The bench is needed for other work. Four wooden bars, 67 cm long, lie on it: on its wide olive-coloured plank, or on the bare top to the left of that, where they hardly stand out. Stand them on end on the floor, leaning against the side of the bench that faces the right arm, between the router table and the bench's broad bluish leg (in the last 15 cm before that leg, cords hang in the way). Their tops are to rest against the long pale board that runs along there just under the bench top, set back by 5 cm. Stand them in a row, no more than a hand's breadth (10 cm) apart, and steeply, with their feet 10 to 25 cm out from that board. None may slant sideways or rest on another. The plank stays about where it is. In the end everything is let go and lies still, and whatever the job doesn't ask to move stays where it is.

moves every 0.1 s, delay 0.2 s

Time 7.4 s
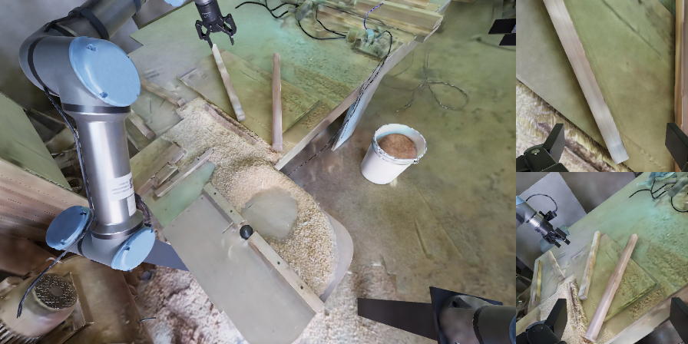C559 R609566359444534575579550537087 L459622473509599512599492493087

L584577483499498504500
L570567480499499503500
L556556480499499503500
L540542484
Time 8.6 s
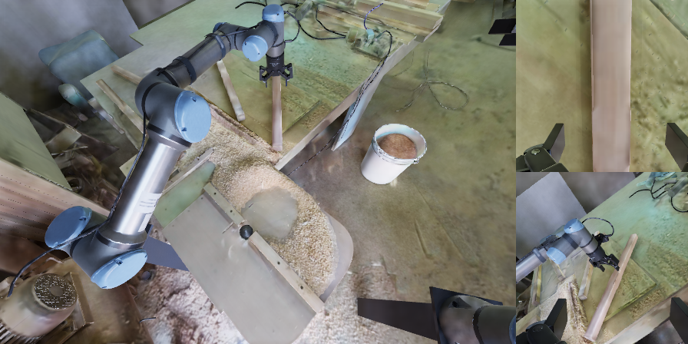C559 R609566359444534575579550537087 L508665463501600509600499496087

L500513501500500501500
L500517501
L499518500
L500514500
L500515500
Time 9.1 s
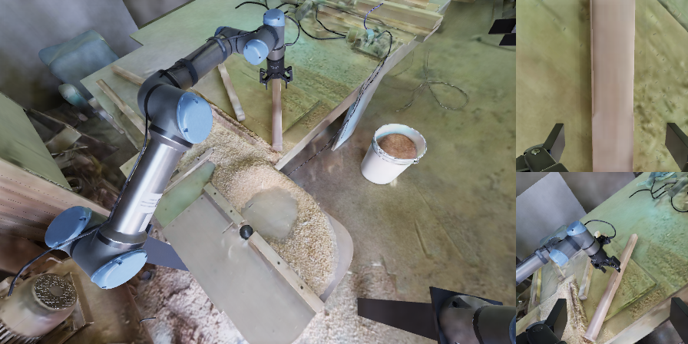C559 R609566359444534575579550537087 L508669464500600509600500496087

L500516501
L500518501
L500518501
L499518501
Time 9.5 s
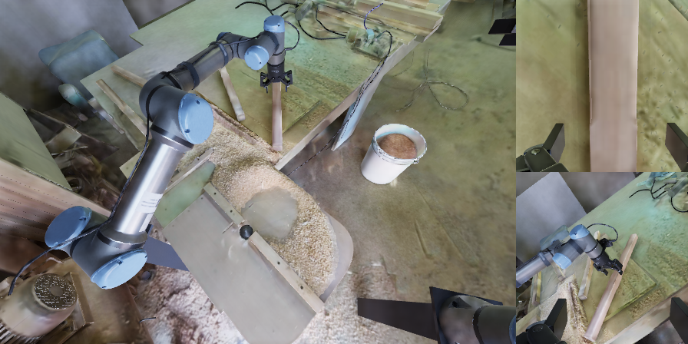C559 R609566359444534575579550537087 L508674464500600509600500496087

L499518501
L499512501
L499506501500499501460
L499502500500499501460
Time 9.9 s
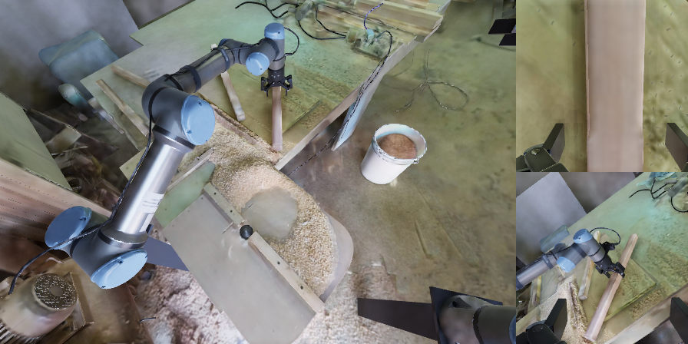C559 R609566359444534575579550537087 L508681465500600509600500496087

L500501500500500500460
L501501499500501500460
L501500500500501500464
L500498501500500500473
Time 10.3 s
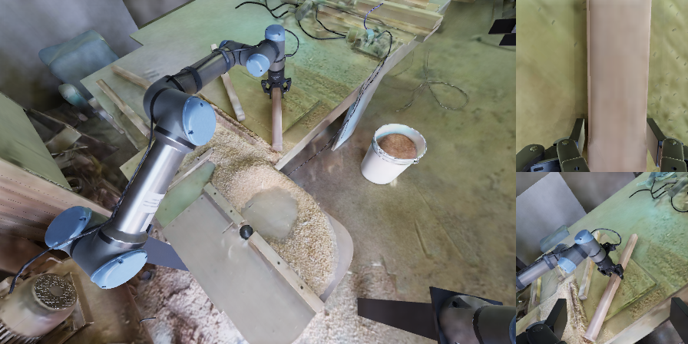C559 R609566359444534575579550537087 L508681465500600509600501496047

L500499500500500500478
L500499500500500500478
L500499500500500500478
hold
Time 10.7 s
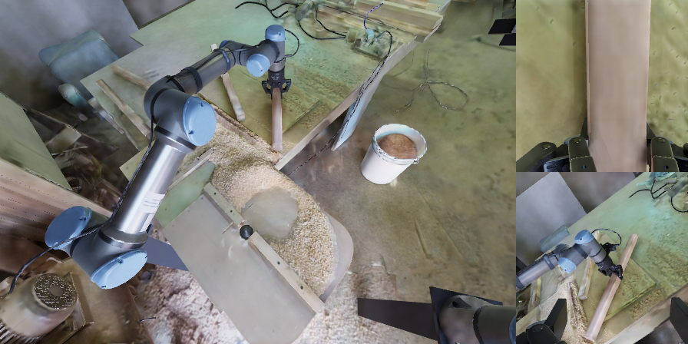C559 R609566359444534575579550537087 L508681465499600508600501496042

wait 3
L500495500
L500491499
L498480497
L497469496
L498458489
L499452484
L501448478
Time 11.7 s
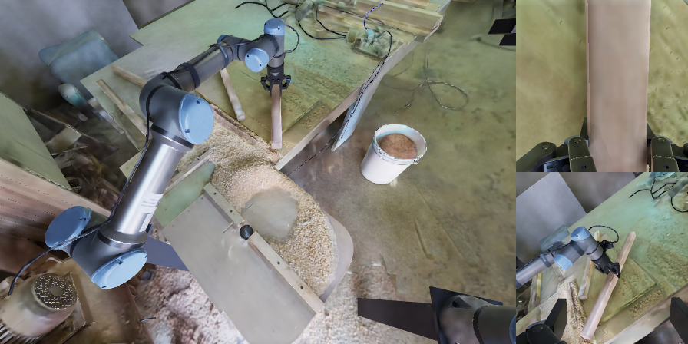C559 R609566359444534575579550537087 L507672463499600508600501496042

L502448477
L503449475
L503450475
L501468484
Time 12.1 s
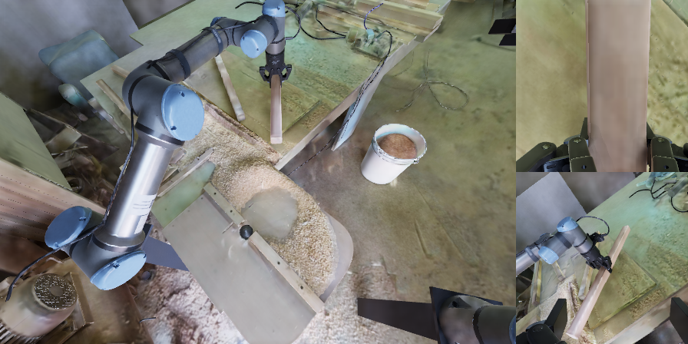C559 R609566359444534575579550537087 L507656456499600508600501496042

L500486493
hold
hold
L500498501
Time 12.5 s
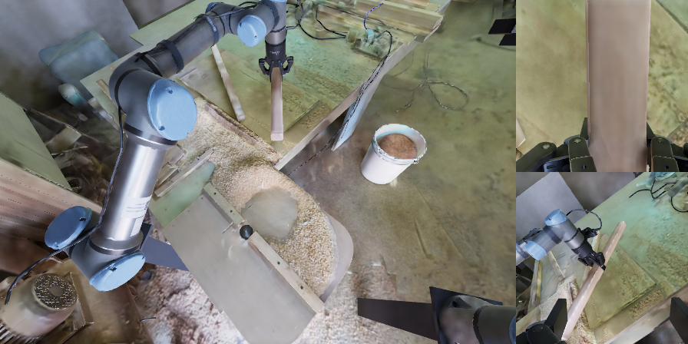C559 R609566359444534575579550537087 L508647451499600508600501496042

L500498500
L500498500
hold
hold
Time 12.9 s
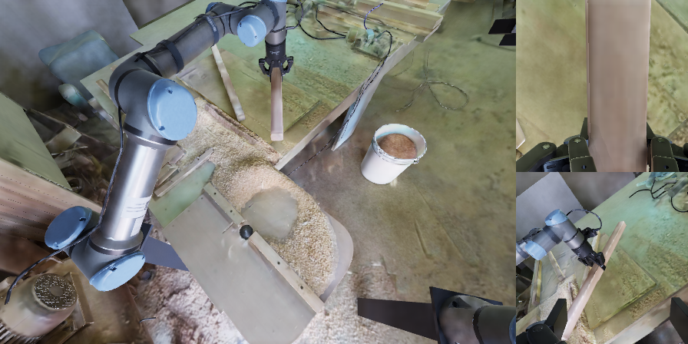C559 R609566359444534575579550537087 L508646451499600508600501496042

hold
L503498500501501499490
L512497497503503498490
L525495493505507496490
L539492487508510494490
L551488483510514492490
L560485476513516491490
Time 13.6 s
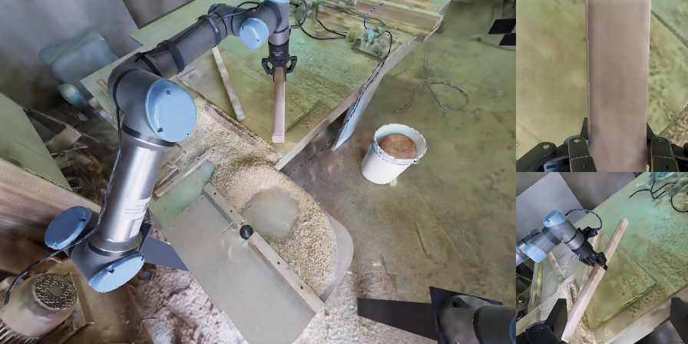C559 R609566359444534575579550537087 L515645449504599514599497489042

L568480469514519489490
L572476461516520488490
L574471454517522487490
L574467446519523487490
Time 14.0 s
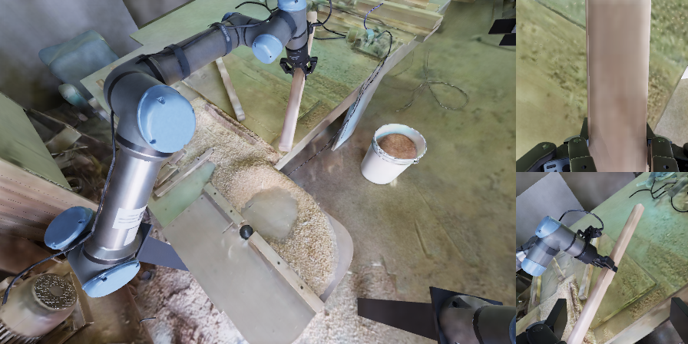C559 R609566359444534575579550537087 L539638439522593528593488466042

L571463438519523487490
L567460431520523487490
L561459427520522486490
L553458424520521486490
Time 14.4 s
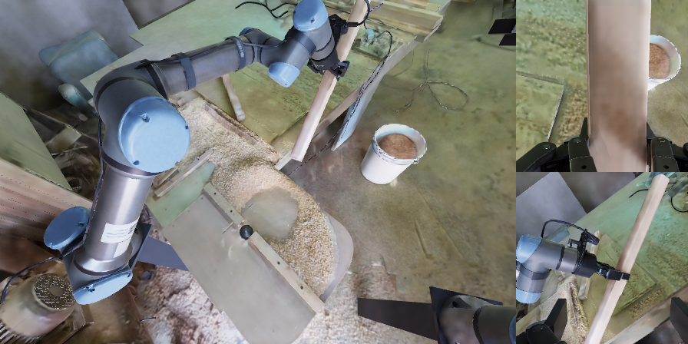C559 R609566359444534575579550537087 L565625417547579540577486438042

L545458424518519487490
L536459426517517488490
L528463431515516489490
L520468438514513490490
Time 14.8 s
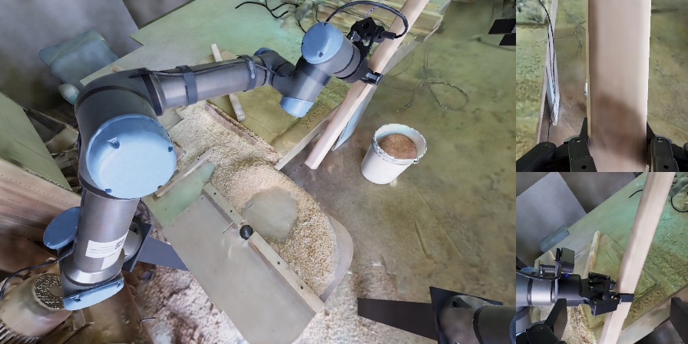C559 R609566359444534575579550537087 L581612393567562542559491420042

L514473448511511491490
L510480461508507493490
L505488476505505496490
L502495489503502499490
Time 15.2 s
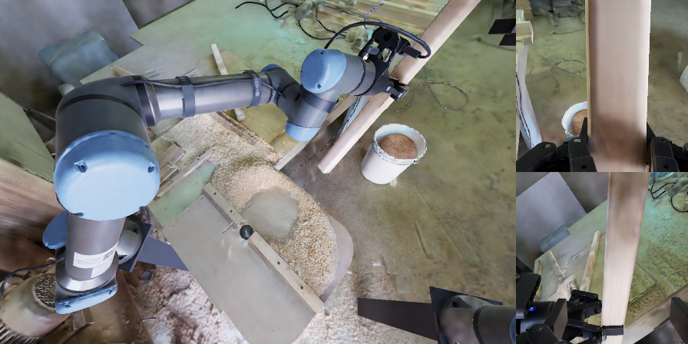C559 R609566359444534575579550537087 L588600371580545539545498411042

L500499497
hold
hold
hold
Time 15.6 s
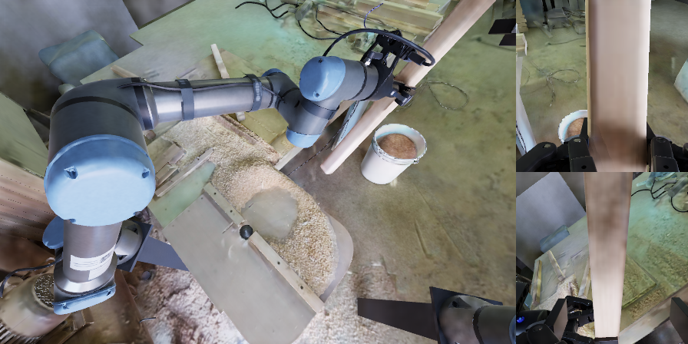C559 R609566359444534575579550537087 L589598367582542538542500409042

hold
R488507517
R464520547
R451526559
R467518537
R489506511
hold
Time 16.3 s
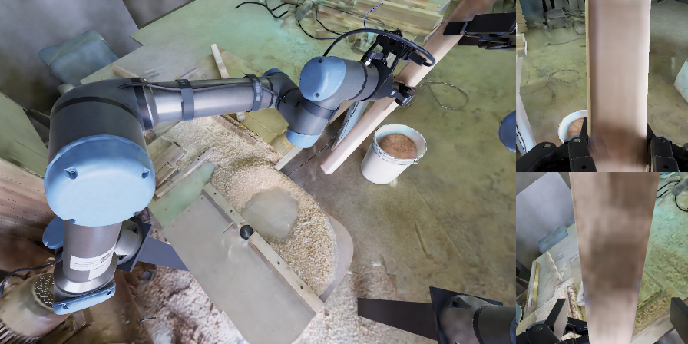C559 R598572374444534575579550537087 L589598367582542538542500409042

hold
hold
R500500500500499500460
R499500500500499500460
R500500501500500500460
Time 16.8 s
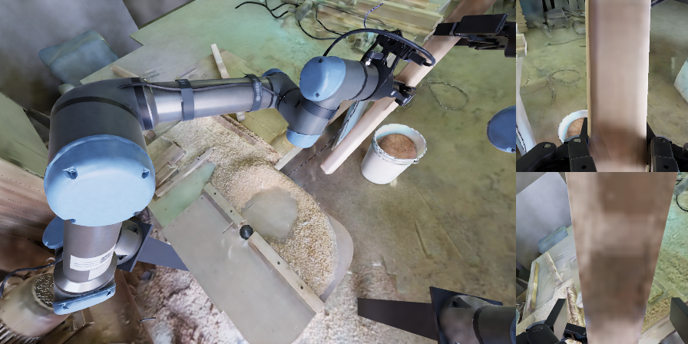C559 R597573375443534575579550537087 L589598367582542538542500409042

R499500501500500500460
R500500501500500500463
R499500501500500500474
R500501502500500500481
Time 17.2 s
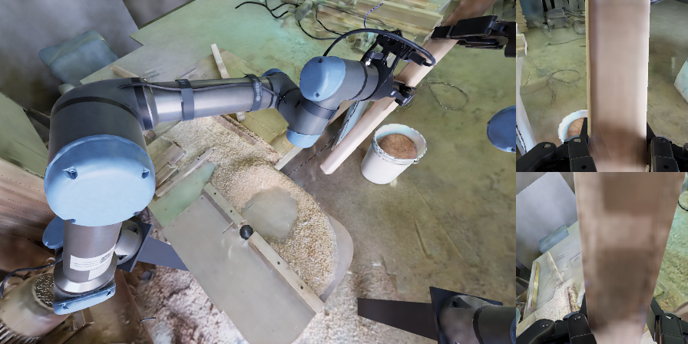C559 R596573375443534575578550537039 L589598367582543539542500409042

R500501502500500500480
R500501501499500500480
hold
hold
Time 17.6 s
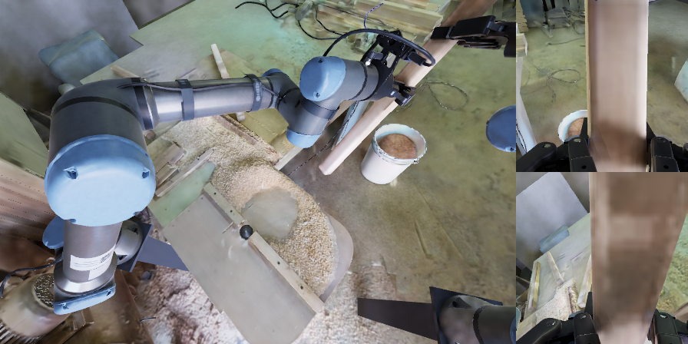C559 R596573375443534575578550537039 L589598367582543539543500409042

hold
L500499500500500499540
L500499500500500499540
L500499500500500500540
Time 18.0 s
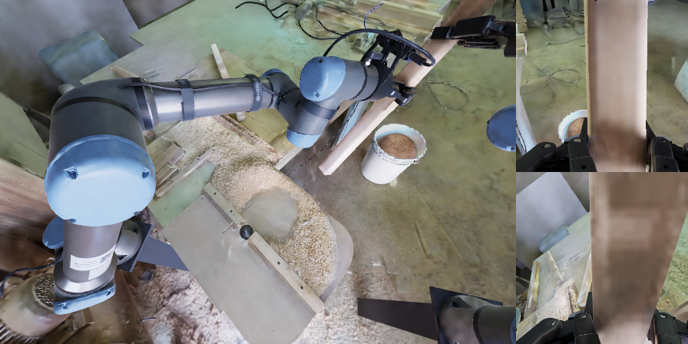C559 R596573375443534575578550537039 L589598367582542539542500409042

L499502500499500501537
L496499499499500501524
L493495498499500500511
L486488495
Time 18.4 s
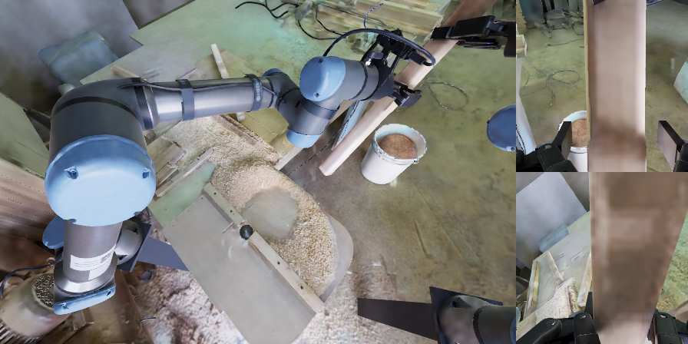C559 R596573375443534575578550537039 L589597367582542538542500409087

L480483492
L473476488
L470474487
L480483492
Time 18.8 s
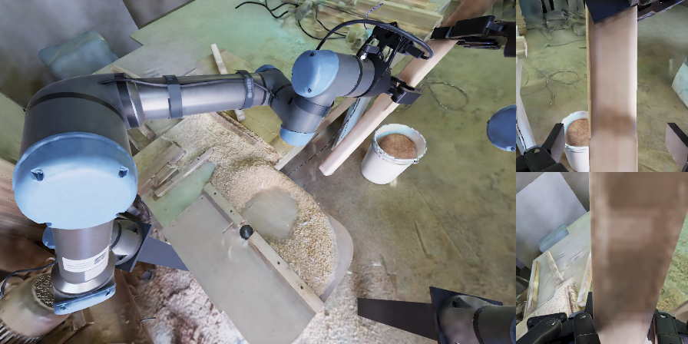C559 R596573375443534575578550537039 L584592364583542538542500409087

L491494498
L499503502
L499503502
L499503501
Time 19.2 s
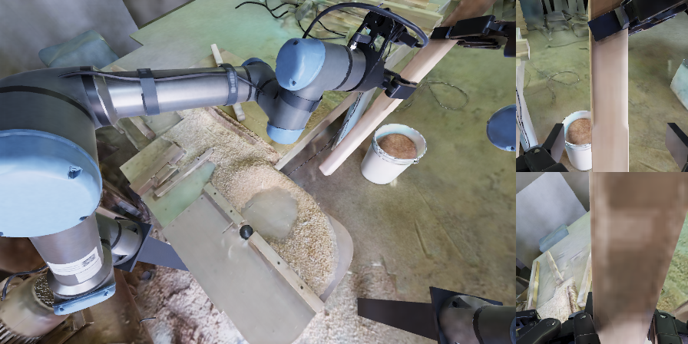C559 R596573375443534575578550537039 L578586361583542538542500409087

L500503500
L500502500
hold
hold
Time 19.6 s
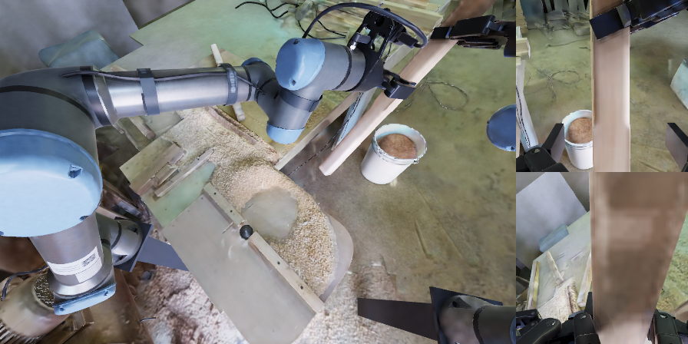C559 R596573375443534575578550537039 L578586362582542538542499409087

L498505510499498501500
L494516537496494503500
L485530576492487506500
L471545615487480509500
L452558644484474511500
L463540600489482507500
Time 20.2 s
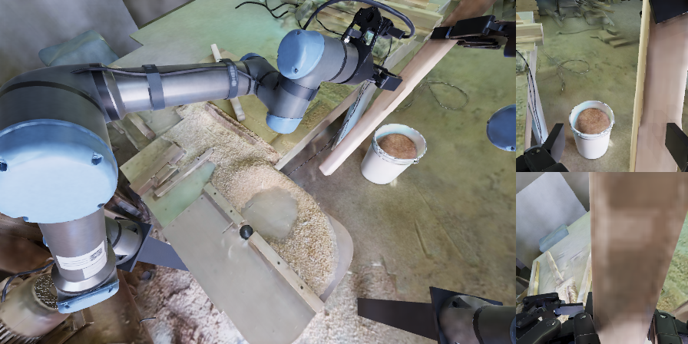C559 R596573375443534575578550537039 L573596384573551545554495416087

L447546607487479508500
L422558627483473509500
L430550613486476508500
L416552606485475507500
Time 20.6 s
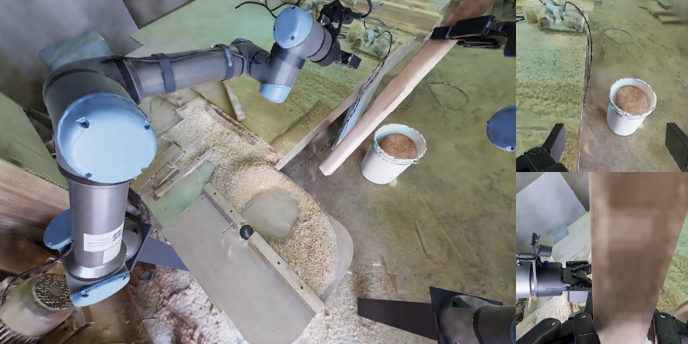C559 R596573375443534575578550537039 L552615430551568552578489438087

L390560613482470508500
L401551600485474507500
L395550584486475506500
L377553579484472506500
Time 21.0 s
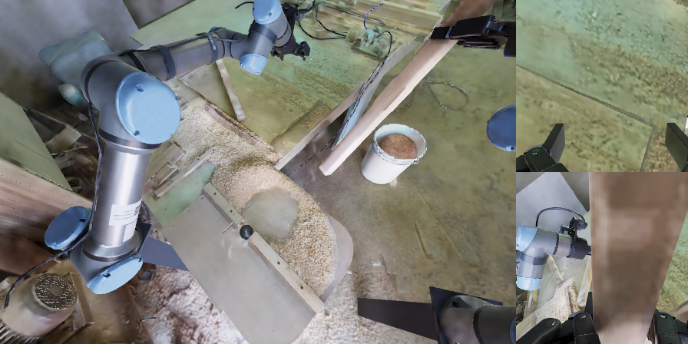C559 R596573375443534575578550537039 L522633465529581551594487467087

L391546570486475505500
L398540552487478505500
L393540544487478505500
L406534538489480504500
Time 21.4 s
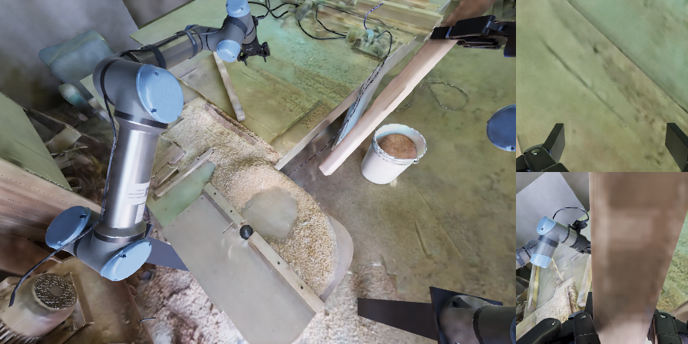C559 R596573375443534575578550537039 L482651492508591540600491500087

L424527524492484503500
L436522517493487502500
L435522517493487502500
L472509506497494501500
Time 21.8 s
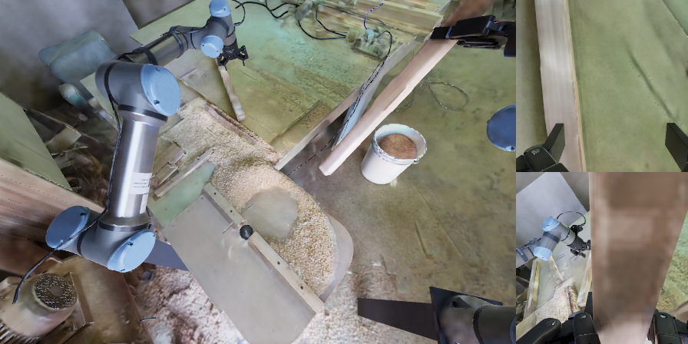C559 R596573375443534575578550537039 L452661503496596529597497523087

L493503502
hold
hold
hold
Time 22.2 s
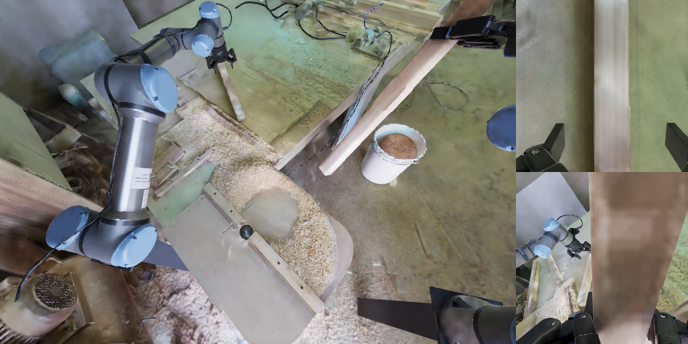C559 R596573375443534575578550537039 L440665506492597525595500531087

R500501503
R499505509501500499490
R499510519501499497490
R499517530501498496490
R499525541501497495490
R498535548501497494490
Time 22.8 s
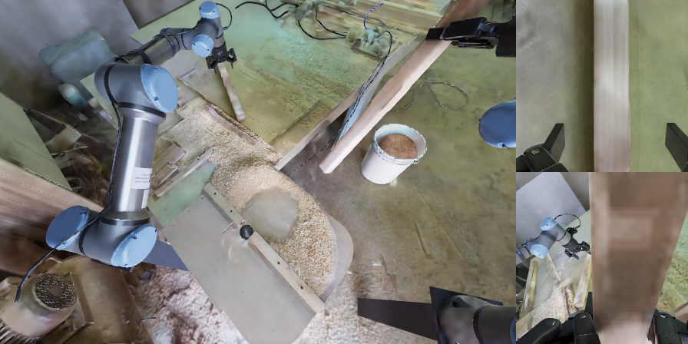C559 R596576380443535575579548538039 L440665506492597525595500531087

R499543555502496492490
R500554560502496491490
R503564564502495491490
R504576564502495491490
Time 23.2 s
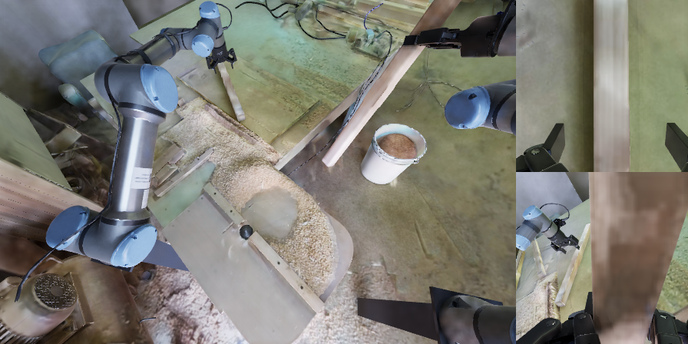C559 R595589398443539573581541542039 L440665506492597525595500531087

R507587563502494491490
R508598560502494490490
R511608554502494490490
R513617547502493491490
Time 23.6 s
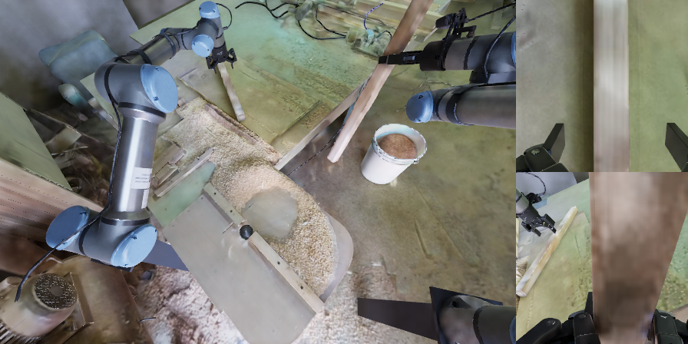C559 R597622424443544569582529549039 L440665506492597525595500531087

R516623538502493491490
R517627529502493491490
R517629518502493491490
R518629509502493492490
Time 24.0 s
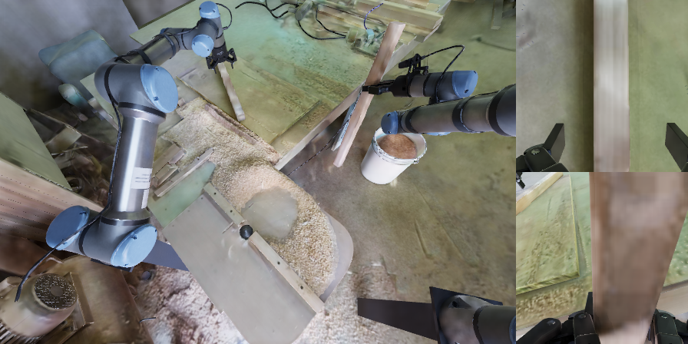C559 R602666439443549566581517557039 L440665506492597525595500531087

R518626498502493493490
R518621490502493494490
R516612483502494494490
R515602478502494495490
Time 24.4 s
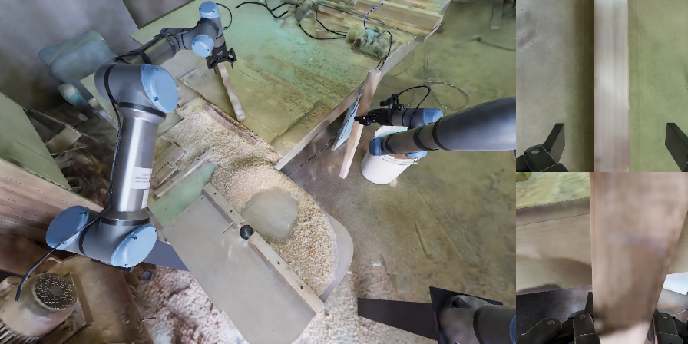C559 R608707441442553562577509563039 L440665506492597525595500531087

R513590475502495495490
R511576475502496496490
R508561477501497497490
R506544482501497498490
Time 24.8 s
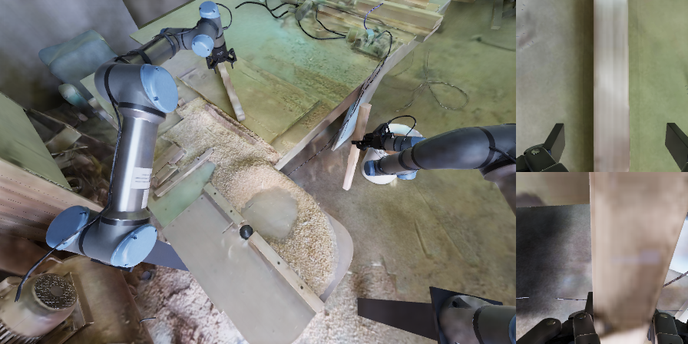C559 R613744433442555560573503569039 L440665506492597525595500531087

R504527489
R502512495
R501503498
hold
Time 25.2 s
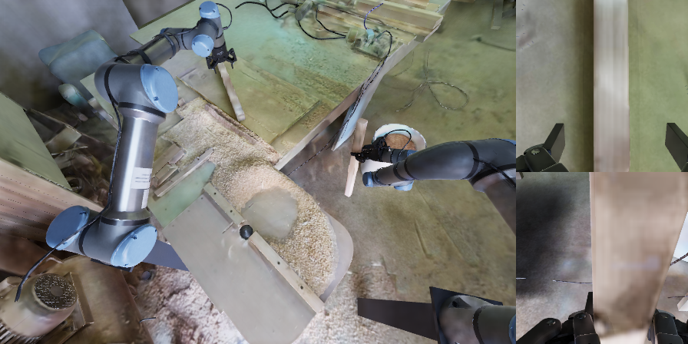C559 R615759428441556558570500571039 L440665506492597525595500531087

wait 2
R497503505
R485512519499500499490
R470521537497500498490
R456526546496500497490
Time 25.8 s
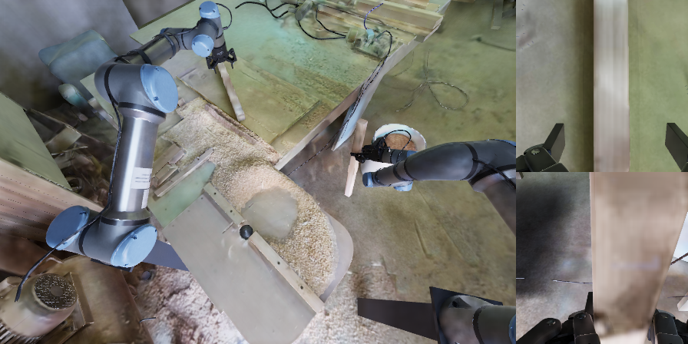C559 R614760429441556558571500571039 L440665506492597525595500531087

R452525546496500497490
R455520538498500497490
R469513524
R485506509
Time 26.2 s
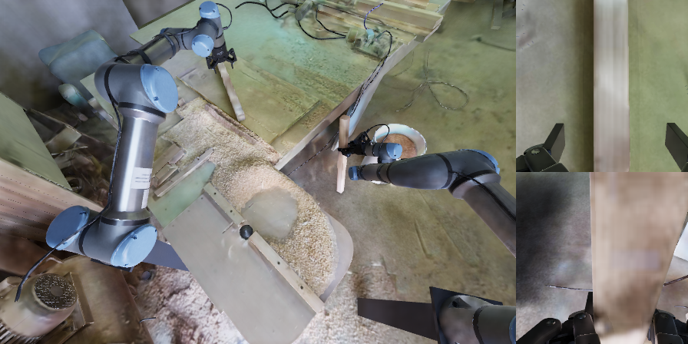C559 R597769446443561556570500571039 L440665506492597525595500531087

R496502502
hold
hold
hold
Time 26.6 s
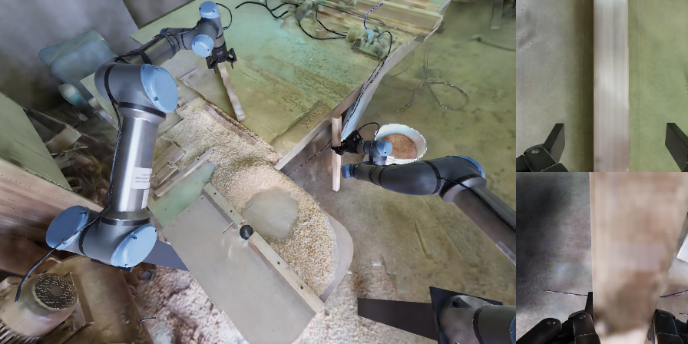C559 R594770449444561556570500571039 L440665506492597525595500531087

hold
R499501501499500500490
R498502502
R498502502
R498501501
R498501501
R498501502499501499490
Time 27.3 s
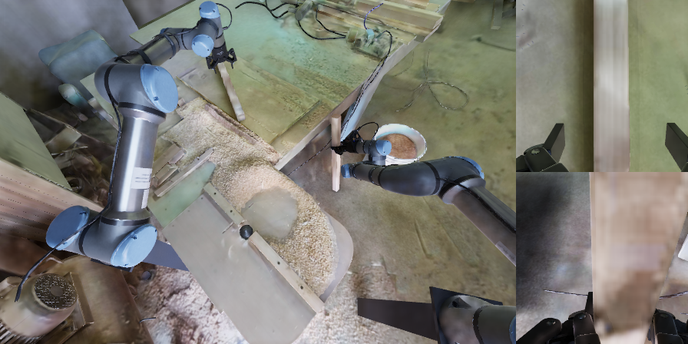C559 R593771449444562555570500571039 L440665506492597525595500531087

R498502502
R499502501
R499499502
hold
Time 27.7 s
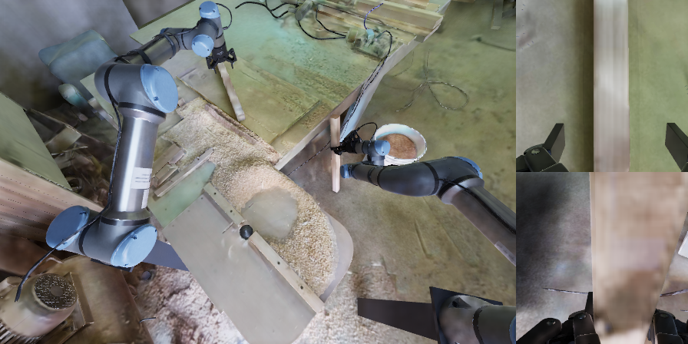C559 R592772450445563555571500570039 L440665506492597525595500531087

R500502499
R500502500
R500503500
R500502500
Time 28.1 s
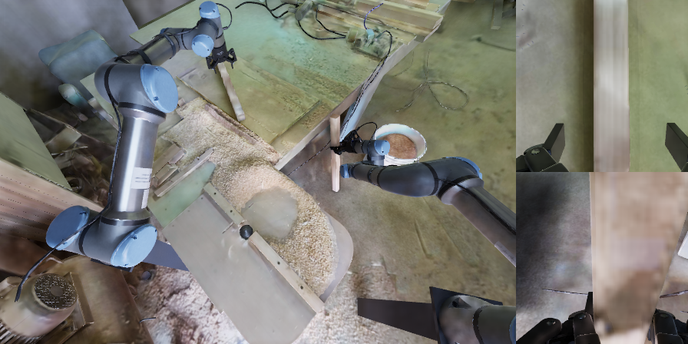C559 R592772450445563555571500570039 L440665506492597525595500531087

R500502500
R500502500
R500503500
R500500500
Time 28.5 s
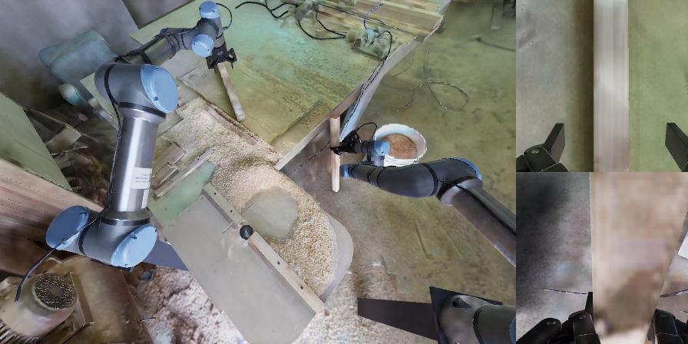C559 R592772450445562555571500570039 L440665506492597525595500531087

hold
R500500499
hold
hold
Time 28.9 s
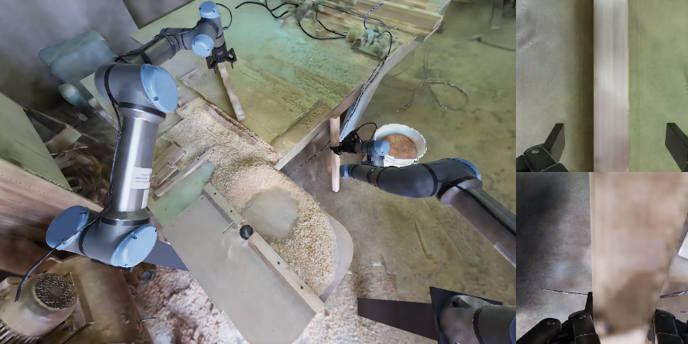C559 R592773450445562555571500570039 L440665506492597525595500531087

R501499499500500500516
R501499499500500500516
R501499500500500500516
R501499501500500500509
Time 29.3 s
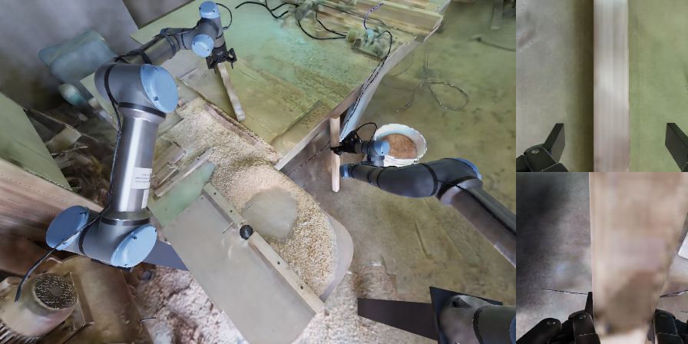C559 R592773450445562555571500570042 L440665506492597525595500531087

R503496499
R505493496
R511485490
R516479486
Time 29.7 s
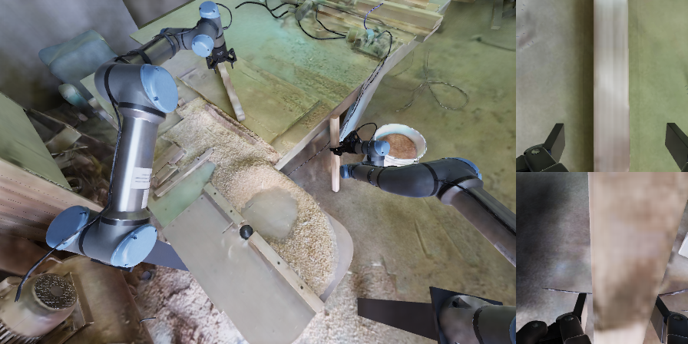C559 R593772449445563555571501570055 L440665506492597525595500531087

R524468478
R529460472
R529452469501501501500
R527449470501501502500
